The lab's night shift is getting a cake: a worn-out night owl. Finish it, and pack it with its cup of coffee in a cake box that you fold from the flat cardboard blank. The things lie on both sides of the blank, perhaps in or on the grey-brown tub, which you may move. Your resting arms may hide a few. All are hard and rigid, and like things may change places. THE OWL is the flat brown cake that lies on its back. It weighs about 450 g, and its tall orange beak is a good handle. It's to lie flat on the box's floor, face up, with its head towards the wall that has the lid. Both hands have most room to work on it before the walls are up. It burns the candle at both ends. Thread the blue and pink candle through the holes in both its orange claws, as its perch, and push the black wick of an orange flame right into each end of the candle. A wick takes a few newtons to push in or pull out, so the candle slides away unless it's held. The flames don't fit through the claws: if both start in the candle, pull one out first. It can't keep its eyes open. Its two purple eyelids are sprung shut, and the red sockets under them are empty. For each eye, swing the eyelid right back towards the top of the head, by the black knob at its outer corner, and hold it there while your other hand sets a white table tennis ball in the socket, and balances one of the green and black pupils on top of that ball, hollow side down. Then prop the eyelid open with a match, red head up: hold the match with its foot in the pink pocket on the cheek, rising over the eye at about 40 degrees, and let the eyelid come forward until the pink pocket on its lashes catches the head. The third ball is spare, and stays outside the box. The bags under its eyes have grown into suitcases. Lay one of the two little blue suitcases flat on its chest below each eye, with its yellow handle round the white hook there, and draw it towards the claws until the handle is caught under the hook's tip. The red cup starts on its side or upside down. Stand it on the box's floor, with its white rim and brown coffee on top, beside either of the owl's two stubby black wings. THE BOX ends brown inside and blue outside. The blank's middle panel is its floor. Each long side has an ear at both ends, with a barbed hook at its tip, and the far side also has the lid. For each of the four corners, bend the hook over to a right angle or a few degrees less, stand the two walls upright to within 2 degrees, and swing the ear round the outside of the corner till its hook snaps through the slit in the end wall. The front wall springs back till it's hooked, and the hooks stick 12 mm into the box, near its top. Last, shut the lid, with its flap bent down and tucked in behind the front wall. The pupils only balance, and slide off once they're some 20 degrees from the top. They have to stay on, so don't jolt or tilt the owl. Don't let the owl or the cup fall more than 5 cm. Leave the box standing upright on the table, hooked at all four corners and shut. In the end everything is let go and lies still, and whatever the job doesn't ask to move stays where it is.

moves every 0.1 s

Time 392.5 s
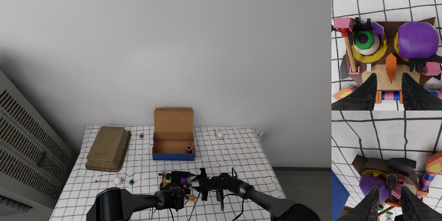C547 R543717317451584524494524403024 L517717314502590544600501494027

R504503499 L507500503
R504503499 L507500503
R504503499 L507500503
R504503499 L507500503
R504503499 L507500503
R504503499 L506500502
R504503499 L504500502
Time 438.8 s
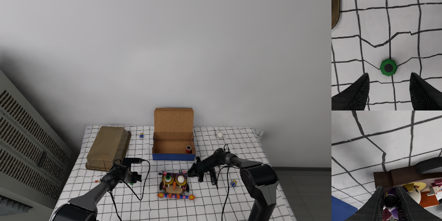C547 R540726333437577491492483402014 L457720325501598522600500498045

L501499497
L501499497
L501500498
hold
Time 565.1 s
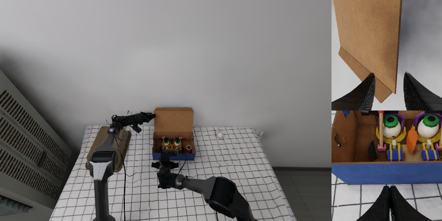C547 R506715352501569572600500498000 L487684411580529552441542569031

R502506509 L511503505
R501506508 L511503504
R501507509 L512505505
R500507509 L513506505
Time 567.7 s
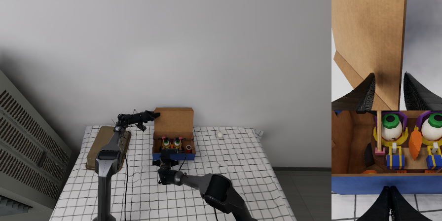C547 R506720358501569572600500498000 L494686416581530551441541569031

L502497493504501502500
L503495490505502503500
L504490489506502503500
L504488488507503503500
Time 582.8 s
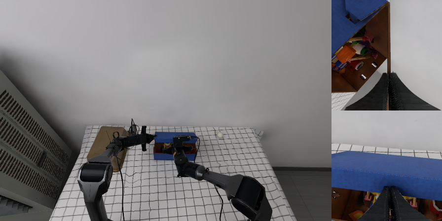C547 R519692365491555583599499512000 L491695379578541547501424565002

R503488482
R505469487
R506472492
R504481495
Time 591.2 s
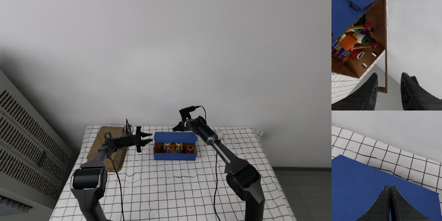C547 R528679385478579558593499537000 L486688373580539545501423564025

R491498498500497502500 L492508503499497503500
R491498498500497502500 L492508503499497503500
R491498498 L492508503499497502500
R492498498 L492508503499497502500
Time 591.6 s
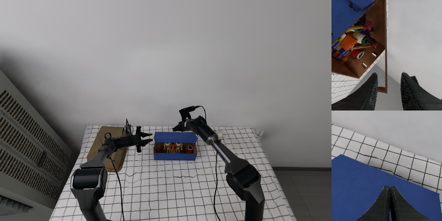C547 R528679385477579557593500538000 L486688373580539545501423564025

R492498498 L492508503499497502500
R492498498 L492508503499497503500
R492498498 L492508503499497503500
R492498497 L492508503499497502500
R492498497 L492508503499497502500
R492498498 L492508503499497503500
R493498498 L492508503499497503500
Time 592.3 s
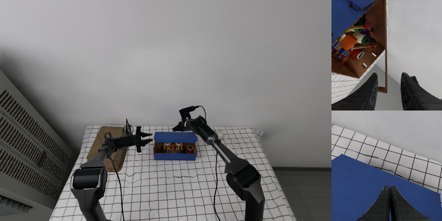C547 R527679385476579557593500538000 L486688373580539545501423564025

R493498498 L492508503499497502500
R493499498 L492508503499497502500
R493499498 L492508503499497503500
R493498498 L492508503499497503500
R493498498 L492508503499497502500
R493499498 L492508503499497502500
R493499498 L492508503499497503500
R493499498 L492508503499497503500
R493498498 L492508503499497502500
R493499498 L492508503499497502500
R493499498 L492508503499497503500
R493499498 L492508503499497502500
R493498498 L492508503499497502500
R493498498 L492508503499497502500
R493498498 L491508503499497502500
R494499498 L490508504499497502500
R494499498 L491508504499497502500
R494498499 L491508504499497502500
R494499498 L492508503499497502500
R494499498 L492508503499497502500
R494499498 L492508504499497502500
R494499498 L492508504499497502500
R494499498 L492508503499497502500
R495499499 L492508503499497502500
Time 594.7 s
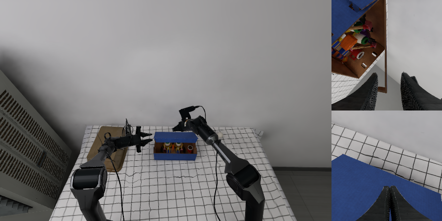C547 R527678385476579557592501538000 L485688373580539545501423564025

R496499500 L492508503499497502500
R497499500 L492508504499497502500
R497499500 L492508503499497502500
R497499500 L492508503499498502500
R497499500 L493508503499498502500
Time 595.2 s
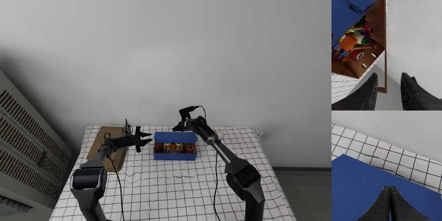C547 R527679385476579557592501538000 L485688373580539545501423564025

R497499500 L494507503499498502500
R497499500 L494507503499498502500
R498499500 L494507503499498502500
L494507503499498502500
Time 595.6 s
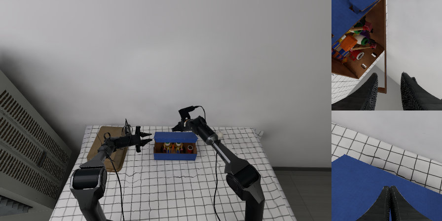C547 R526678385475578557592501539000 L485688374580539546501423564025

L494507503499498502500
L494507503499498502500
L495507502
L496507502
L497506501
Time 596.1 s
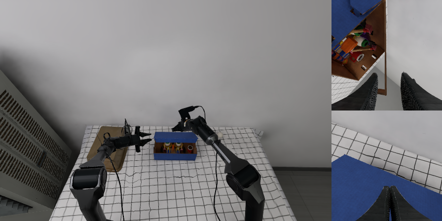C547 R526678385475578557592501539000 L484689374579539546501423564025

L498505501
L498505501
L498505501
L498505501
L498504501
L498504501
L499503500
L499503500
L499503500
R499506494 L497504491501502505500
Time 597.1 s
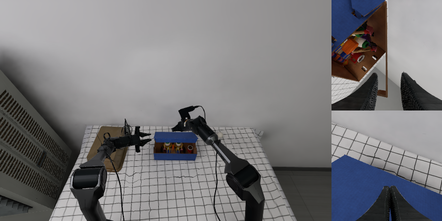C547 R526678385475578557592501539000 L484690374579540546501424565025

R498513488 L494505482502505509500
R498519483 L497508475504509514500
R500518482 L501510471506512518500
R502514484 L503512470507513519500
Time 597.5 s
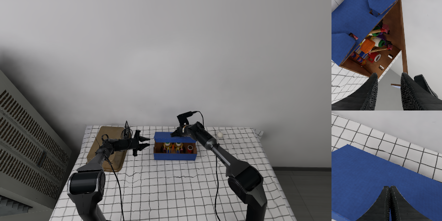C547 R524685380475579556592501540000 L482693367577550541518423561025

R503512485 L502513470507513520500
R503511486 L502513471507514520500
R503510487 L500512471507514519500
R503510488 L498512472507514519500
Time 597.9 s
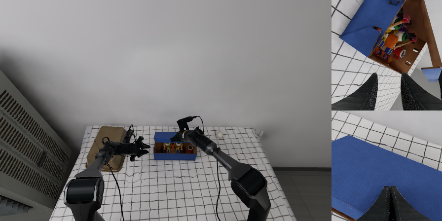C547 R524689376474578557592501540000 L482697357571562533542425551025

R503511488 L496512473508514519500
R503517487 L494511474508514519500
R503521485498500498500 L493510475508514519500
R503525484497500497500 L492510477508515519500
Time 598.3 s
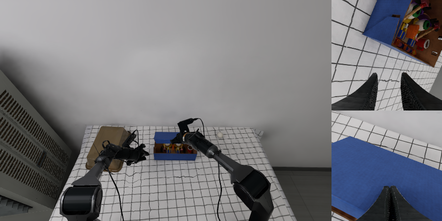C547 R524690375473575560592501539000 L479700349562573528564432537025

R503528483496500497500 L491509478509515519500
R503530484496500497500 L489509479509515518500
R504531485496500497500 L488508480509515518500
R504531487496500497500 L487507482509515518500
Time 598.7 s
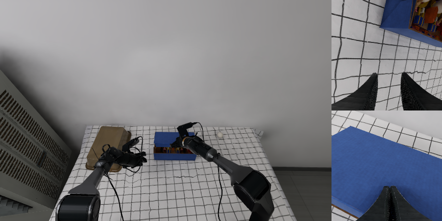C547 R523695372473576560592502540000 L476703341552582525580443519025

R505530488496500497500 L486507483509515518500
R506531488496500497500 L486506484509515518500
R506533488496501496500 L485505485510515518500
R504534487496501496500 L485504486510516517500
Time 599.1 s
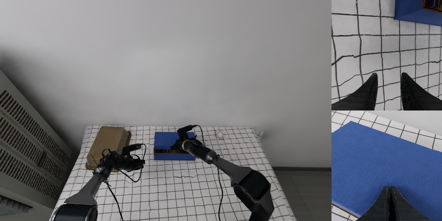C547 R523699371472574561592502540000 L471705335540588525591459500025

R502535486495501496500 L484503488510516517500
R502538487494500495500 L484502489510516517500
R503540487494500495500 L484501490510516517500
R503539488494500495500 L484501491510516517500
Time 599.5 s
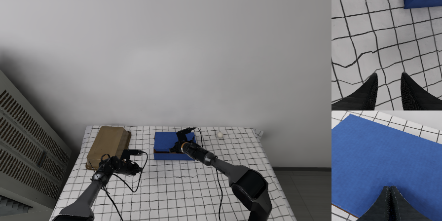C547 R522703370472574561592502540000 L466706331529592527595476480025

R503539488494500495500 L484500492510516517500
R505540490494501495500 L484499494510516517500
R507540492495501496500 L485498495510516516500
R508535492495501496500 L490498498508511511500
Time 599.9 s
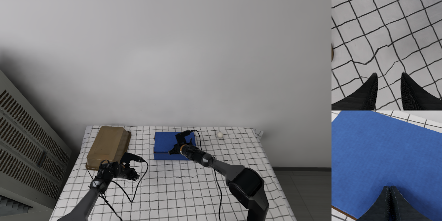C547 R521709370472575560592502540000 L460707328518593531592495462025

R508529492495501496500 L496498500505506506500
R509524492495501495500 L499498502504502502500
R509523492495501495500 L501498503503501501500
R509523492495501495500 L501498503
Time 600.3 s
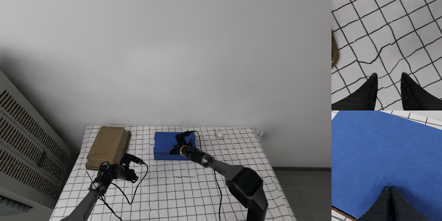C547 R521709370472574560592503540000 L459707328516593533591499459025

R509523492495501495500 L501498502
R509523492495501495500 L501498502
R509523492495501495500 L501498502
R508512489495501495500 L501498502
R506500488496500496500 L501497502
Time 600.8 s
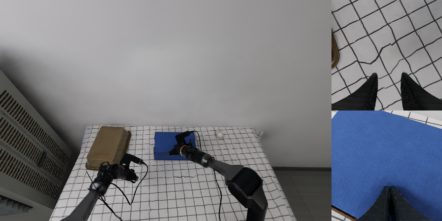C547 R521710370472575560591502540000 L459707328516593533591499459025

R507500488496500496500 L501498502
R506492489496501497500 L501499502
R507487491497501497500
R506483492499501498500
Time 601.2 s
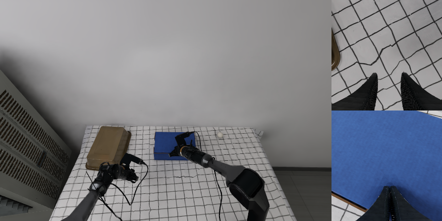C547 R522710366474579556592501540000 L459706328516593534591500458025

R504482496
R502479499
R501479499
R501479500
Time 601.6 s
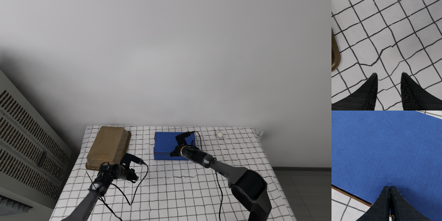C547 R523707365475579556592501540000 L460706329516593534591500458025

R501478500
R501478500
R501478499
R501480500
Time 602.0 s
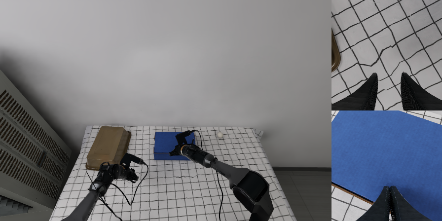C547 R523704365475579556592501540000 L460706329516593534591500458025

R501483500
R501486501
R500487501
R500487501
R501487501
R501487501
R501487501
R501487501
R501487501
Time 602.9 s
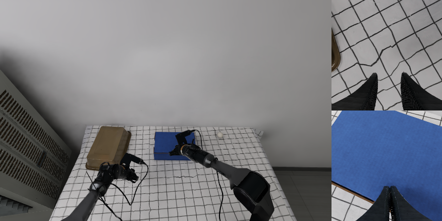C547 R523703364475579556592501540000 L460706329516593534591500458025

R501487501
R501490501
R500494501
R500498501
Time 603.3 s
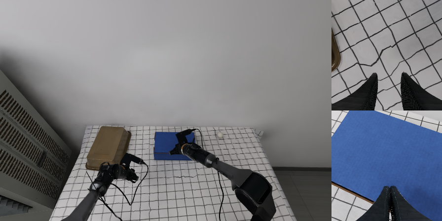C547 R523701365475578557592501540000 L460706329516593534591500458025

hold
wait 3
R516500498498501498540
R531501496497502496540
R540502494496502495540
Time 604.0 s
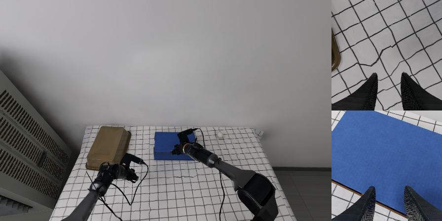C547 R526699364476579556592500540038 L460706329516593534591500458025

R546505491495503495538
R547506488495503494524
R543506487495502495509
R543507485495502496500
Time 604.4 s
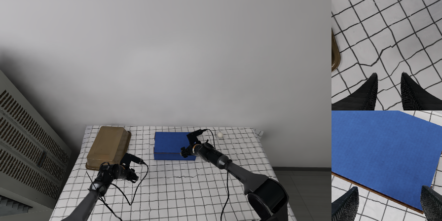C547 R540699360481582553593497538069 L460706329516593534591500458025

R543507482494502496500
R540507482494502496500
R540508479494502496500
R540508477494501497500
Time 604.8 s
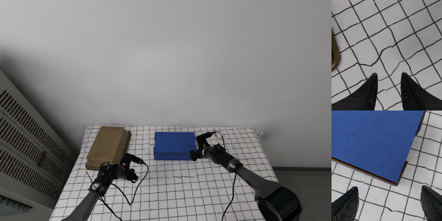C547 R552700355485586549593496537069 L460706329516593534591500458025

R537509477494501497500
R536510474494501498500
R535510471494501498500
R533510472494501498500
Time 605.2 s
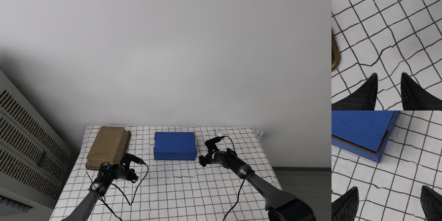C547 R563701346487588545593496536069 L460706329516593534591500458025

R531511469494501499500
R529512468494501499500
R527512468494500499500
R519509477495500500500
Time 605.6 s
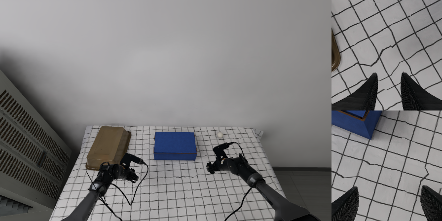C547 R572703337487590541593497537069 L460706329516593534591500458025

R514509480496500500500
R512509481496501501500
R512510480496501500500
R510509482496501500500
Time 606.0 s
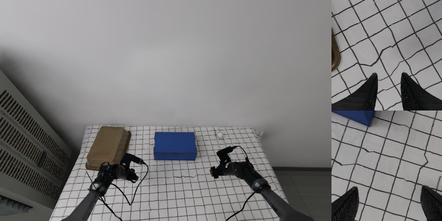C547 R575704332486591538593498537069 L460706329516593534591500458025

R509508485497501500500
R508507487497501500500
R507507488
R507508488497501501500
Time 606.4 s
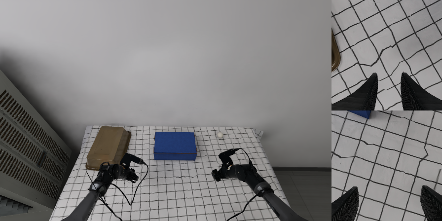C547 R577705329486592538593499537069 L460706329516593534591500458025

R507508488497501501500
R506507489
R504506491
R503506494
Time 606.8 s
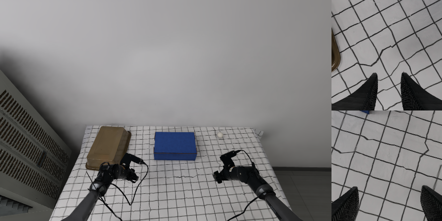C547 R577705327485592537593500538069 L460706329516593534591500458025

R503506495
R503505496
R503505496
R502505496
R502505496
R502505496
R502505496
R502505496
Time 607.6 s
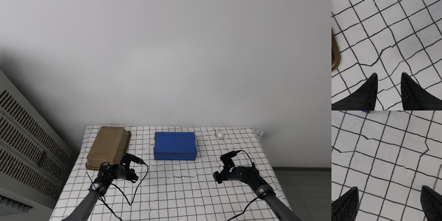C547 R578706327485592536593500538069 L460706329516593534591500458025

R502505496
R502504497
R501502498
hold
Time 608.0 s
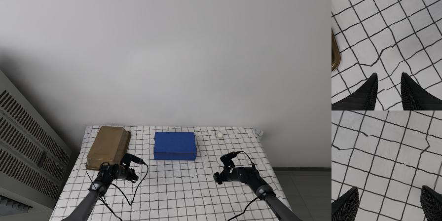C547 R578706326486592536593500537069 L460706329516593534591500458025

hold
hold
hold
hold
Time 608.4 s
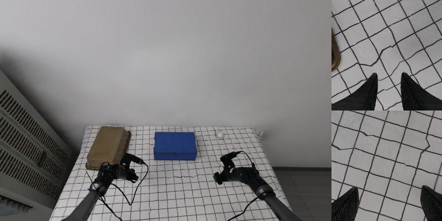C547 R578707326486592535593500537069 L460706329516593534591500458025

hold
hold
hold
hold
